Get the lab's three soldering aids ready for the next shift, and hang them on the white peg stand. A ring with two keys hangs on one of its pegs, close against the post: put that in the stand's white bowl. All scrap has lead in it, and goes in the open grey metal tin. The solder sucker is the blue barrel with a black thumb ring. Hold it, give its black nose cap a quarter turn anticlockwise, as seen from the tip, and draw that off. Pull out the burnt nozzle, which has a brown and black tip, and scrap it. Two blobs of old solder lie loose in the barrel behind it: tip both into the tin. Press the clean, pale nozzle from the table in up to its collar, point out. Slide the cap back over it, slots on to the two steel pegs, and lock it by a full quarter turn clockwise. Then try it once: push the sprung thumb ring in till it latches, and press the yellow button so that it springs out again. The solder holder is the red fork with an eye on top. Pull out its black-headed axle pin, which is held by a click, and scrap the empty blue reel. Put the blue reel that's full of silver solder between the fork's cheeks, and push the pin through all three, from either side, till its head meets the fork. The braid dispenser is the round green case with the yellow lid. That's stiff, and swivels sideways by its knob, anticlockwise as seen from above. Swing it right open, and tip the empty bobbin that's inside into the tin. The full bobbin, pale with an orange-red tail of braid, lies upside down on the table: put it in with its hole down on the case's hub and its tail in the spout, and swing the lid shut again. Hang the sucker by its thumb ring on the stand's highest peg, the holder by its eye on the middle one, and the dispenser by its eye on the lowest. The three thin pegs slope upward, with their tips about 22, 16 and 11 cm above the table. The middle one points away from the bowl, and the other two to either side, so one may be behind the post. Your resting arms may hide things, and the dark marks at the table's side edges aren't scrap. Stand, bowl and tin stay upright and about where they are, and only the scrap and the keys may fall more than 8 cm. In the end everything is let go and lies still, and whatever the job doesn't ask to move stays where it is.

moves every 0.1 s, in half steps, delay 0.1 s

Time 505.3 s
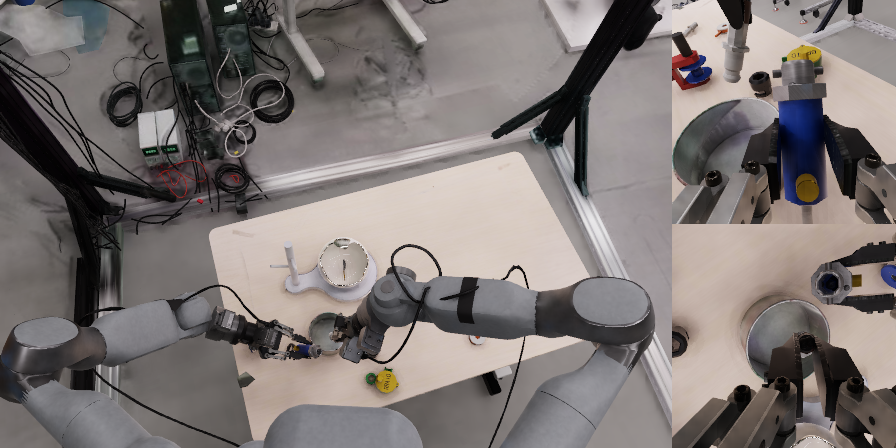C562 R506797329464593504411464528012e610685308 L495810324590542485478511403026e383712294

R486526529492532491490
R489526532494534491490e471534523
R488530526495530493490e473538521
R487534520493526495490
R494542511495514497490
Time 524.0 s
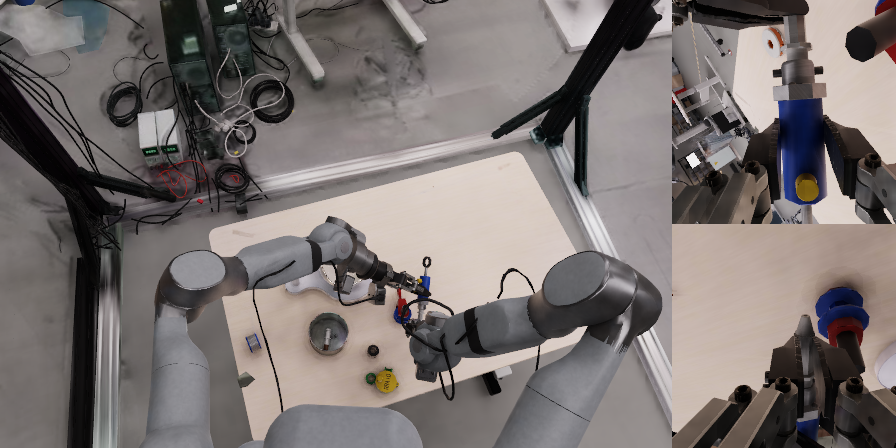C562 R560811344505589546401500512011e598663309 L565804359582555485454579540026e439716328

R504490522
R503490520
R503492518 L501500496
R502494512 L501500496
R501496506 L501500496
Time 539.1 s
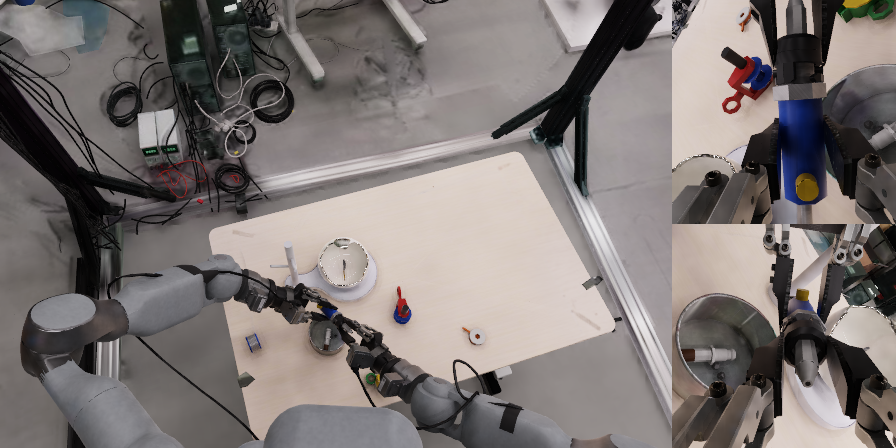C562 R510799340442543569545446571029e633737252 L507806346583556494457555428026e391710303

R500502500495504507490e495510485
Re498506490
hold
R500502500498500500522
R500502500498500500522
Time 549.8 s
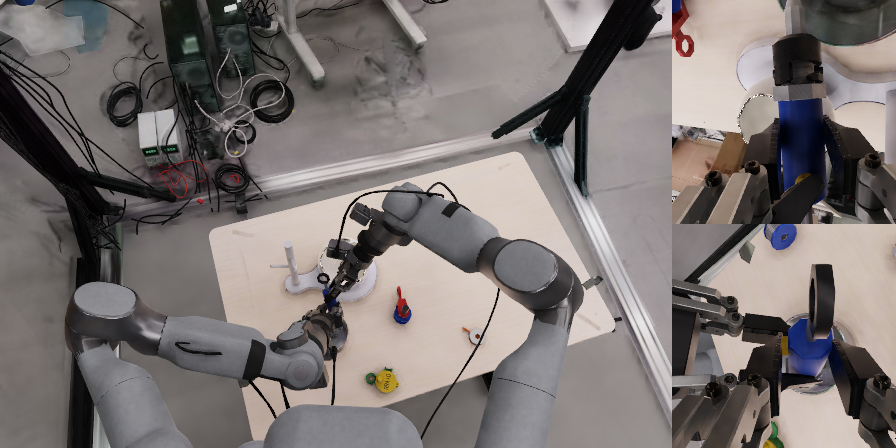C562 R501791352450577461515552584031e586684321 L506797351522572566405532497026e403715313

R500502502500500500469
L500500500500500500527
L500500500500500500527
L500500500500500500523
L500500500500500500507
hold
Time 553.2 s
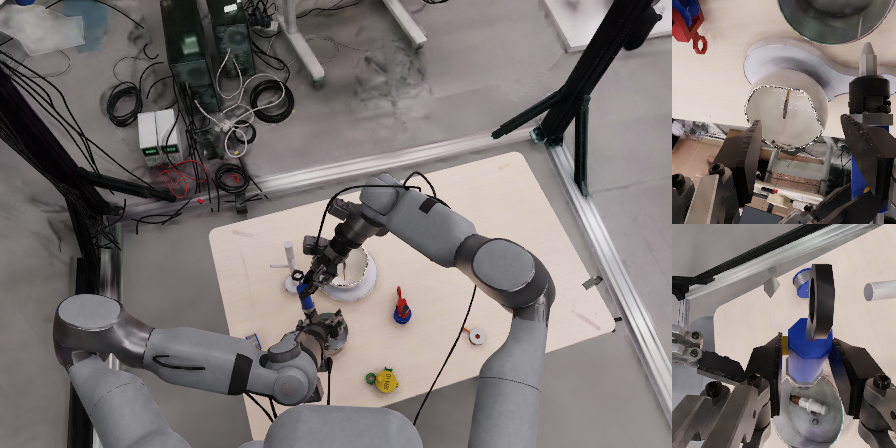C562 R486784351445571456490547588031e578690324 L503788343522572565405532497051e398718308

hold
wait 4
R497504509500502498490
R495506517
R495510517
R496514515
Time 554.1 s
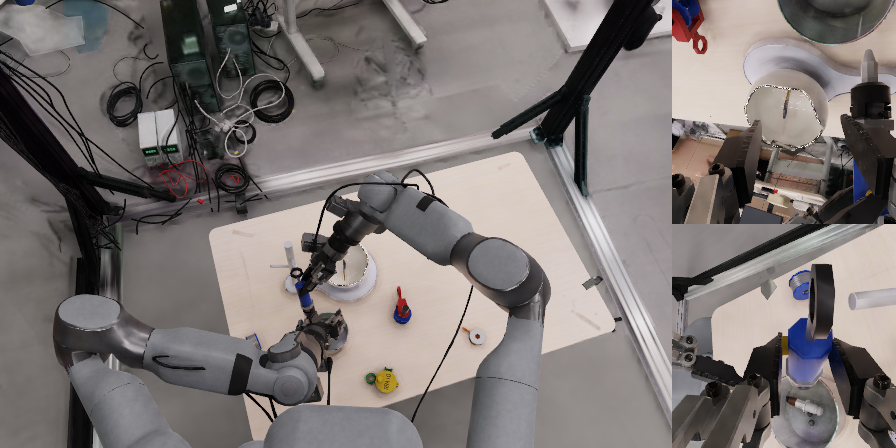C562 R485784354445571456491547588031e577691324 L503788343522572566405532497051e398718308

R499510508
R499510506e498522500
R499512508e498526500
R497508507
R497508509
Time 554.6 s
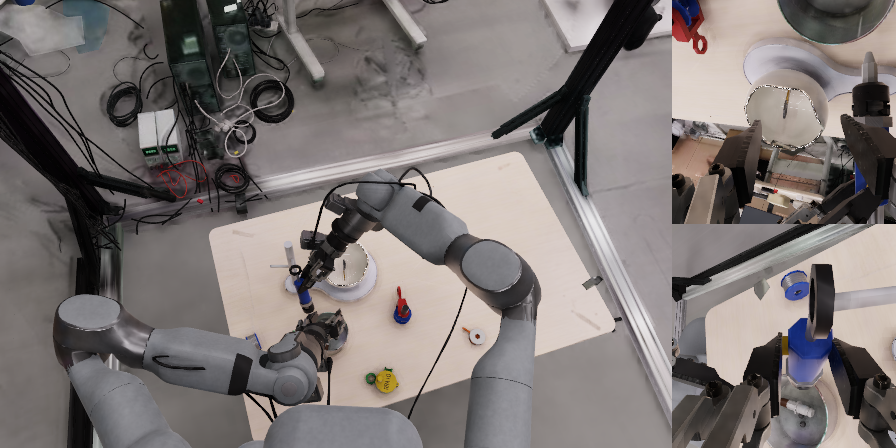C562 R485786356445571456491547588031e575694325 L503788343522572566405532497051e398718308

R495510509
R497510507
R501506504
R502504502
R502504500
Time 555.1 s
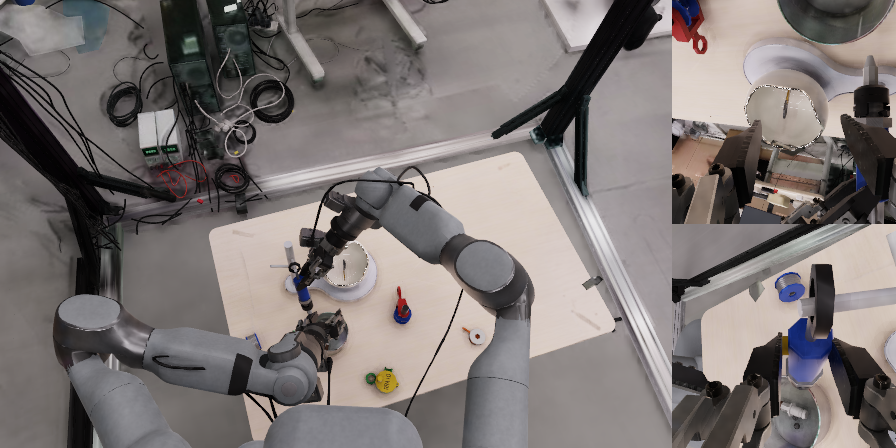C562 R484787358445571456491547588031e573696325 L503788343522572566405532497051e398718308

R502504498
R502504498
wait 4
R497506509509500505490 L505508495489492492500
R492512515520500509490 L509518490475484486500
R492512515524500510490 L509518494473480482500
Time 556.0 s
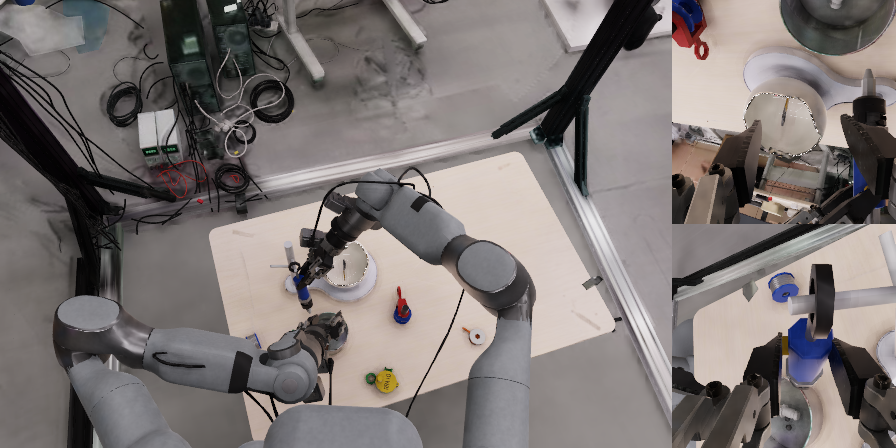C562 R484789359444572460490542590031e575696324 L504790341522576561406534491051e398719307

R492508513524498510490 L510514496473478482500
R490504516524498512490e539512490 L511516492471480483500
R490506516524498512490e538518488 L513514492472480480500
R490502504511498508490 L509516490473480482500
R495500495 L508516489471480483500
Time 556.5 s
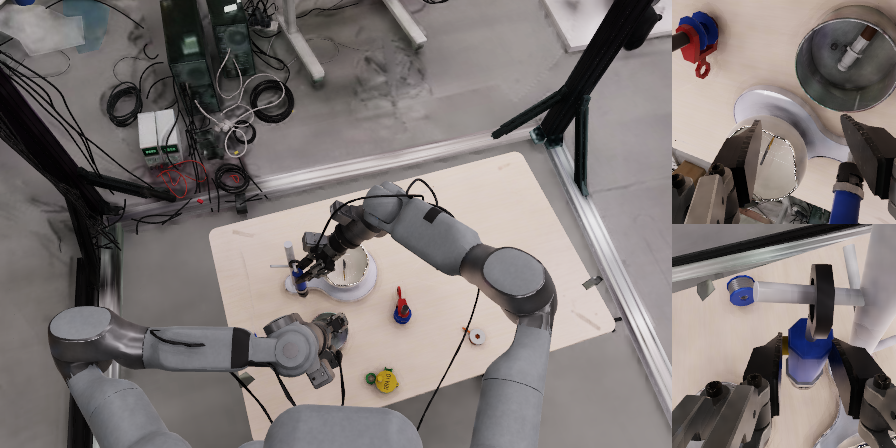C562 R482792364437574475487521597031e583698322 L507795337526586543417543465051e396724304

R498498498500500500522 L511516490471480483500e491536473
R498500500500500500522 L509516490473480482500e493538471
R498498500500500500519 L512520484471480483500
R500498500500500500506 L511520482471480483500
L512520484471480483500
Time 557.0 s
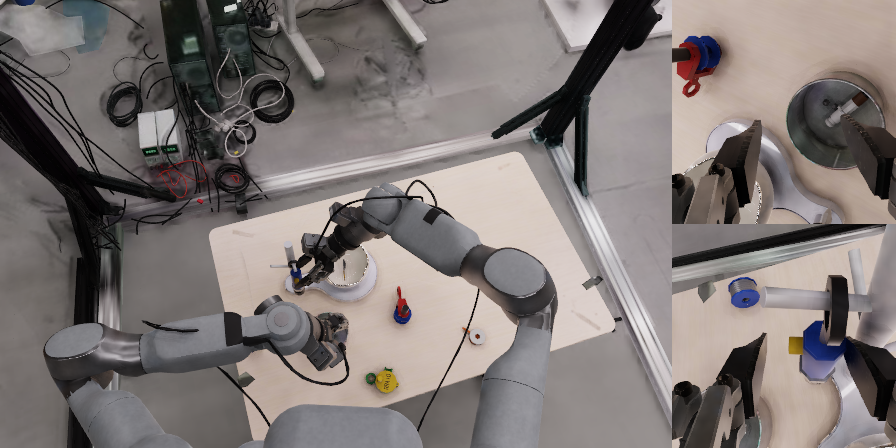C562 R482792364437574475486521597051e584698322 L510800332536591522433541438051e394732297

Re506510497 L509522482471480485500
R517480507e519500493 L513522482471480485500
R535460513 L514524477469480483500
R553466512504498499500 L514528477469480483496e500540464
R559480500508496499500 L516532477471480485500e502542461
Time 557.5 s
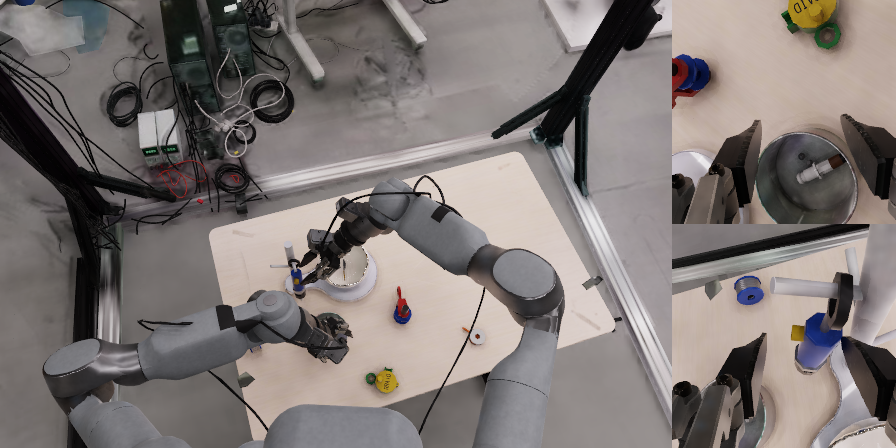C562 R486787365437573475486521597051e587697321 L514804326546588505449531420050e393738291

R560506480510492496500 L519530479475484486500
R558524468513488496500 L517526481480486487500
R554530461513488496500e552502473 L515524483480486489500
R540520471508492497500e539506479 L510516488487492494500
R533514468508490499500 L513520490487492494500
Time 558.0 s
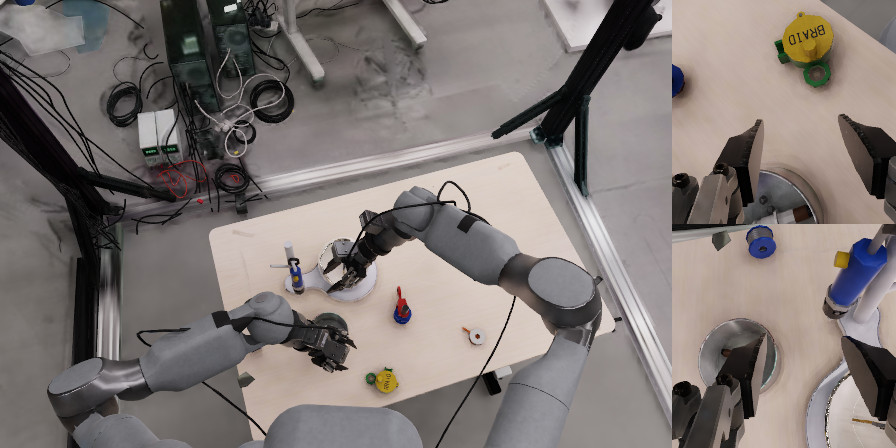C562 R501790360441578478479512597051e599694315 L518811320556583494463519409048e394745284

R542518461513486496500 L520524485484490490500
R555522454515488493500 L521532478480488489500
R537514467510492496500 L514522486487492492500
R532512460510490496500 L514526489487492494500
R539516455515486495500 L524530484482488491500
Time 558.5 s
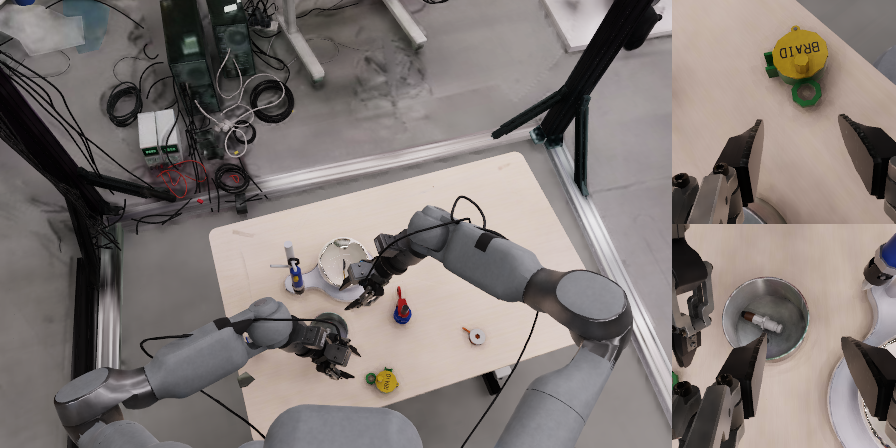C562 R512795351445582481470503595051e609692309 L522816316563577488471509405048e396750280

R545518444517484493500e550498459 L525540480480488489500
R530512459511488494500e536504470 L516530485487492494500
R519510456510490496500 L506514497496496499500
R528518449515486493500
R535520440517484493500
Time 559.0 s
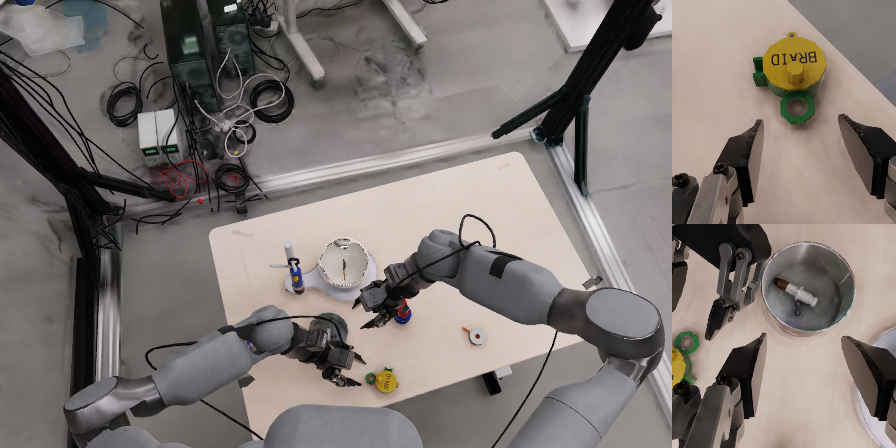C562 R521800340452586486459492591051e618691302 L525822313567572485478500403048e398754277

R521512454512488496500
R516510461510492496500
R515512469511492494500
R513512467507492495500
R510508476508494497500e515508481
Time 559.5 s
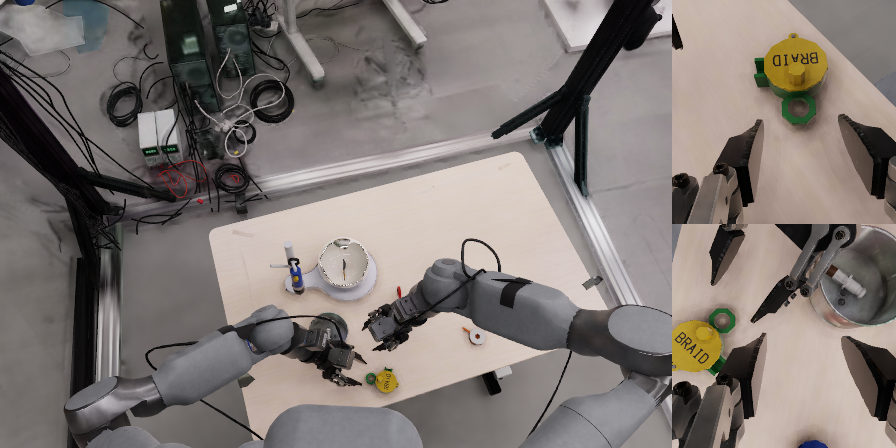C562 R526804328457590490450485585051e624689295 L526822313568572485478500402048e398754277

R512508484508496497500e515510481
R505506483504496499500
R504504487504496499500
R506506489506496497500
R506506489504496497500
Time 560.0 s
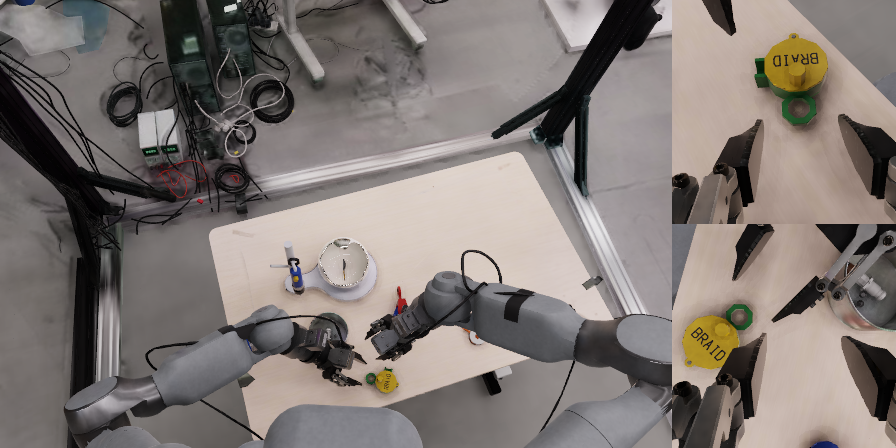C562 R528805325459591493447483583051e626690292 L526822313568572485478500402048e398754277

R506504489504498499500
R506504497
hold
hold
hold
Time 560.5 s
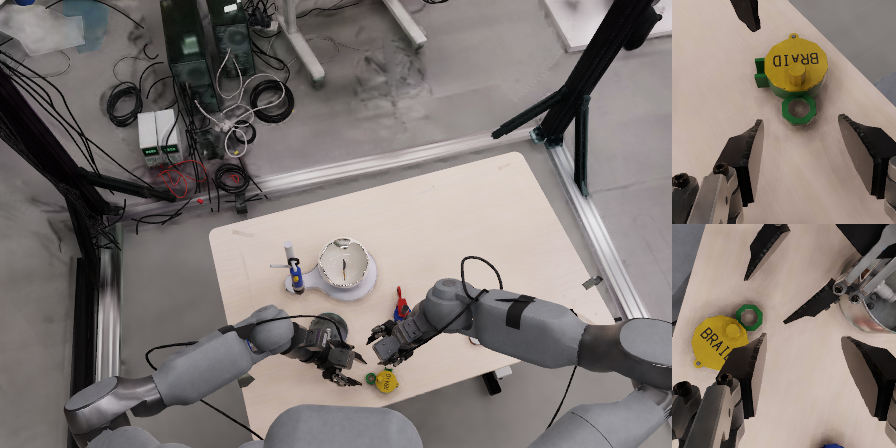C562 R529806322459591494446482582051e627690291 L526822313568572485478500402048e398754277

hold
hold
hold
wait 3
R509502492502498500483 L515516495
R517504483504498499483 L529532489498500500500
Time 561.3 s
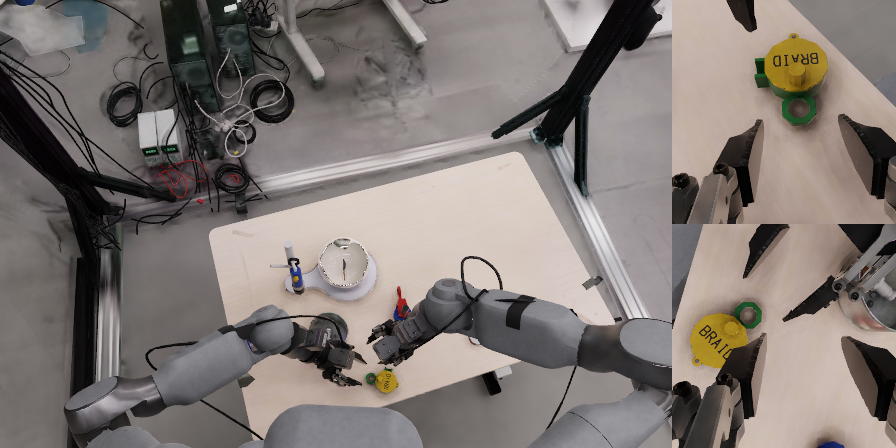C562 R530807323460591495445480581047e628690290 L527823314568572486478501402048e399755277

R518506477502498500470 L528534485
R517506479502496500479 L519528491
R514514477506496497476 L510516496500500500460
R514520471507496495486 L502506498500500500460
R506512475504496497493 L498502500500500502464
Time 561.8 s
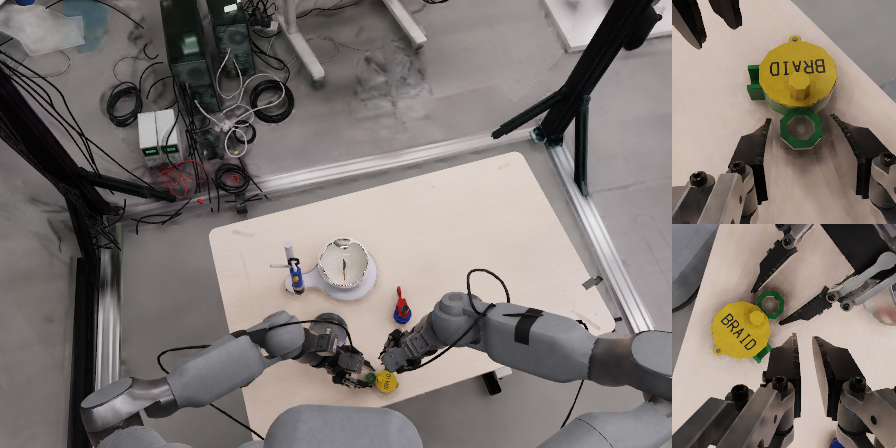C562 R534809318462592498443478579010e631691286 L532828312568572484478500402031e403758277

R502504486 L498502500500500502474
L498502500500500500474
L498502500500500500474
hold
L498490500
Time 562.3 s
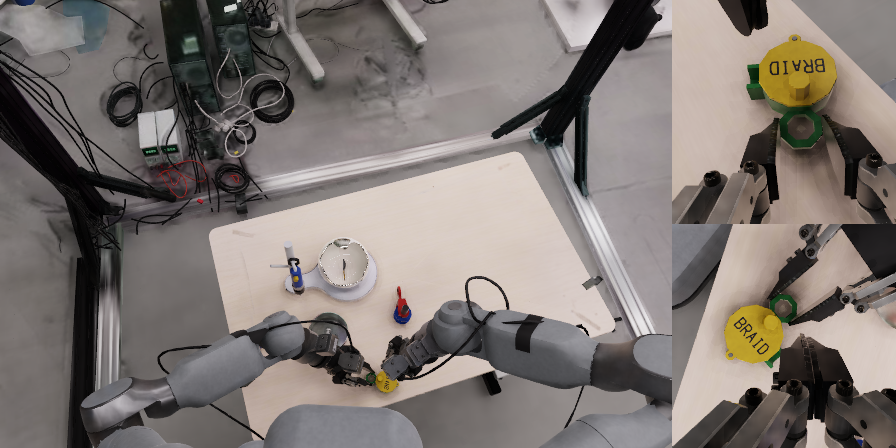C562 R535810316462593498442478578004e631691285 L532828312568572484478500402027e403758277

L498480500
L500474500
L504480501
L502482502
L500482500
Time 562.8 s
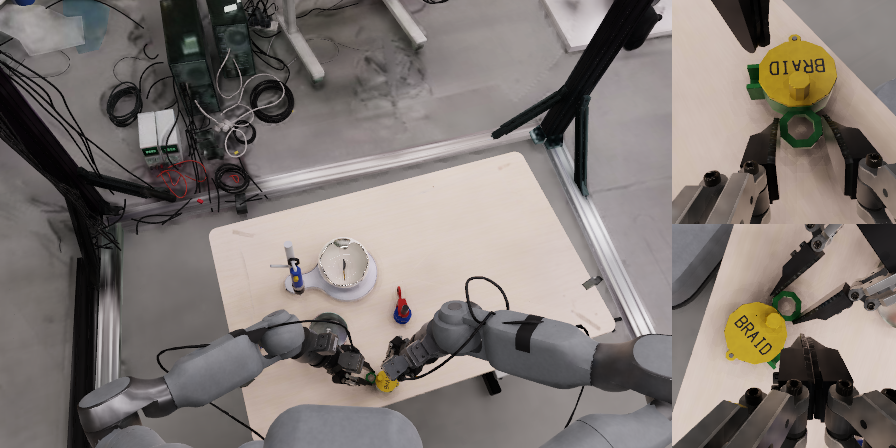C562 R535810316462593498442478578004e631691285 L531825311568572484478499402027e402758277

L502478502
L502480502
L502478502
L500484502
L502490502
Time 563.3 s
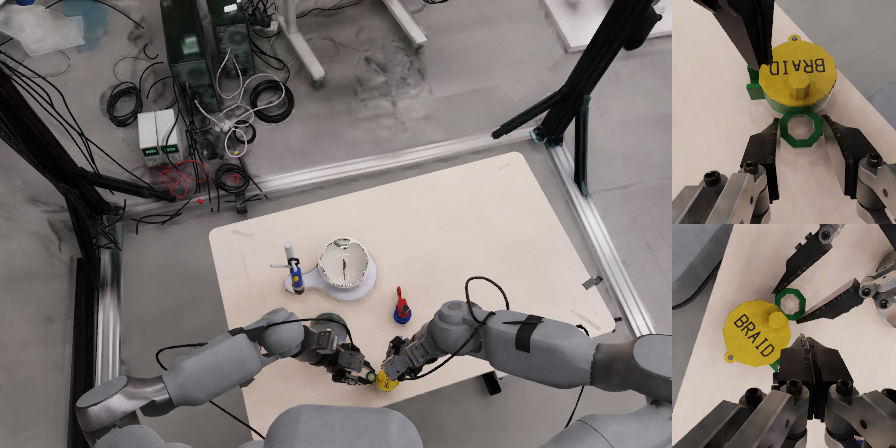C562 R535810316462593498442478578004e631691285 L531822311568572485478499402027e402757278

L502496500
L502496500
L502496500
L502496500
L502496500
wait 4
R500516500
R500530500
R501534494
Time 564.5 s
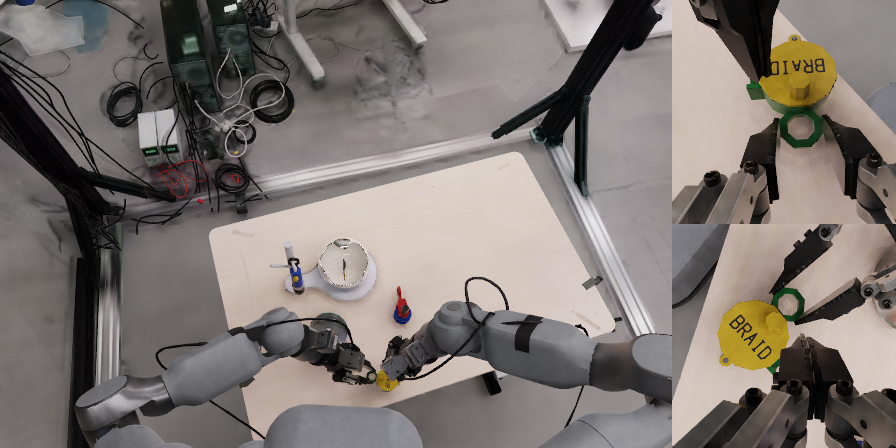C562 R534812316462592499442477578004e631691285 L531821311568572484478499402027e401757278

R498530490500502500500
R495518485
R494508477
R489502471
R491502467
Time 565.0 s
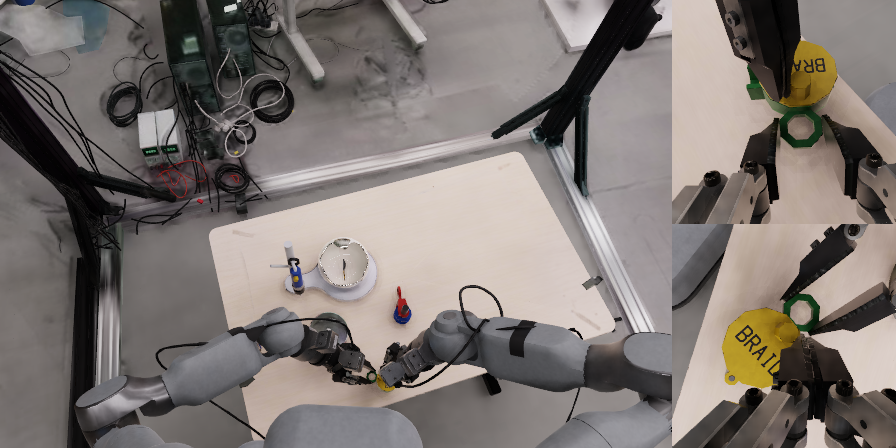C562 R533816313462593500443476579004e631694286 L531821311568572484478499402027e401757278

R495502460
R499502458
R505504457
R509504458e517512471
R514504461e518512465
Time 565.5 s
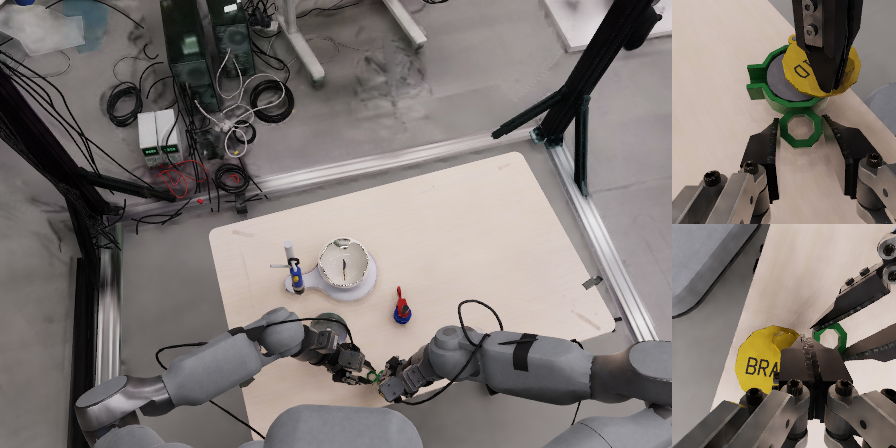C562 R534816305462592500443476578004e633694282 L531821311568572484478499402027e401757278

R516502463
R521502466
R525502467
R528502475
R531502481
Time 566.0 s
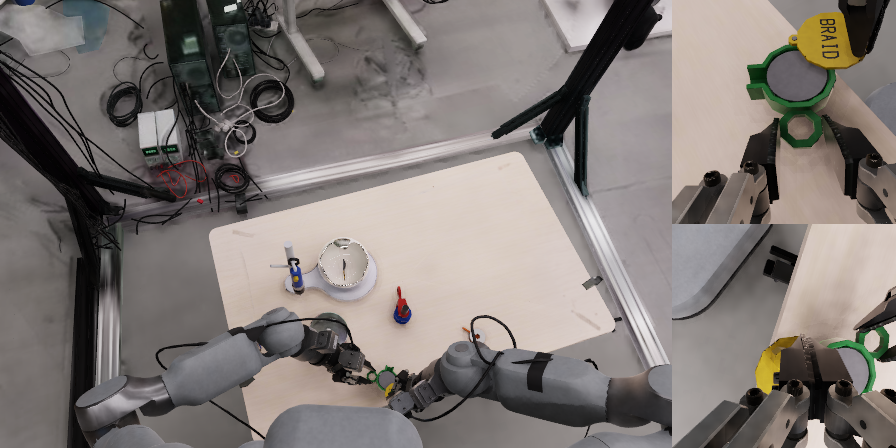C562 R539817298462592500443476578003e638695273 L531821311568572484478499402027e401757278

R534502486
R535502490
R537502502
R538502510
R537502516
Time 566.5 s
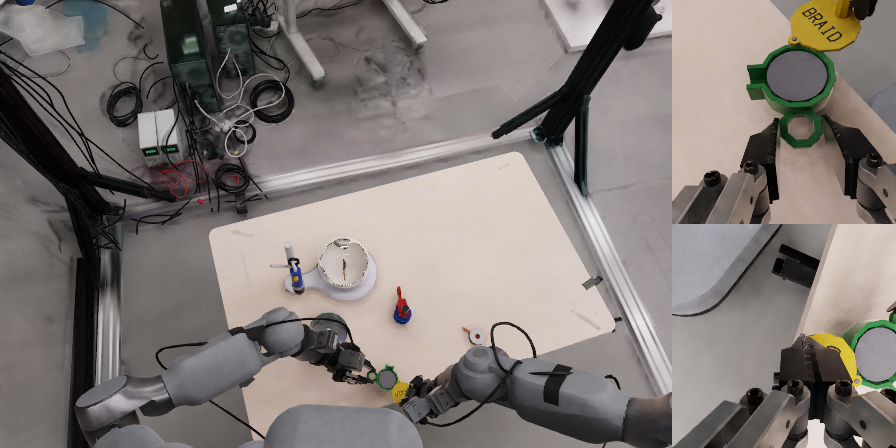C562 R546816296461592499442477578003e641694264 L531821312568572485479500402027e401757278

R536504520
R530504523
R526504524e502506489
R522502525e503506491
R518502525
